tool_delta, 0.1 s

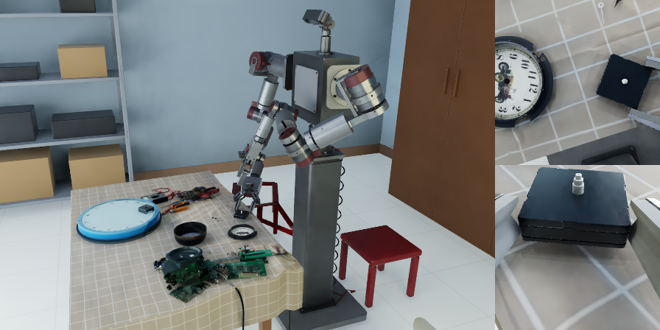R -18 891 1842, -25 39 -89, -96 0 27, 55. L -39 716 1758, -41 91 -2, -4 0 100, 82. Camera 916, 0 34 94, 100 0 0

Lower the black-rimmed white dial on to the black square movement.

R498501501500500500490 L500500500
